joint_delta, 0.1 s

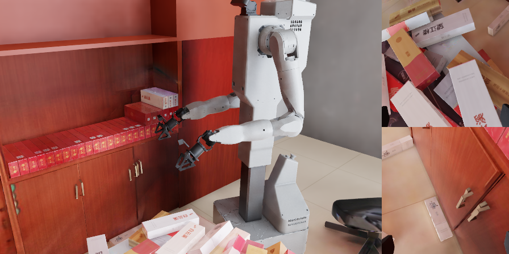R joints 10 -8 0 90 -1 -29 1, 557 -289 331, 78 -5 -63, 3 -99 11, 89. L joints -8 14 -4 -95 -6 35 0, 578 304 387, 79 11 -60, -11 -94 -32, 89. Torso joints -170. Base. Camera 973 1733 1138, -28 -90 -34, -95 30 0

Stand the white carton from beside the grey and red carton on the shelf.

R505503499483499527500499 L496510490505486486501499
